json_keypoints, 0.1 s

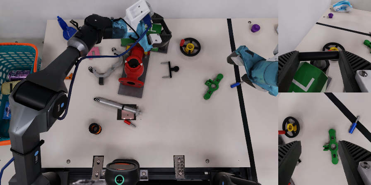R 346 -322 149, 47 6 -88, -62 -69 -38, 59. L 506 -94 131, 28 -87 -40, -95 -32 4, 64. Camera 106 -15 709, 28 1 -96, 0 -100 -1
{"right": {"points": [289.6, -329.7, 254.4, 370.8, -295.0, 164.1, 322.0, -349.6, 133.9]}, "left": {"points": [472.4, 10.5, 178.6, 466.4, -107.9, 132.6, 546.1, -80.8, 129.7]}}

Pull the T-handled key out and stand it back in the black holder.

{"right": {"points": [319.3, -340.8, 250.8, 400.0, -319.3, 156.2, 349.2, -373.6, 132.7]}, "left": {"points": [469.1, 30.7, 194.8, 467.2, -86.3, 150.0, 535.3, -63.0, 144.3]}}
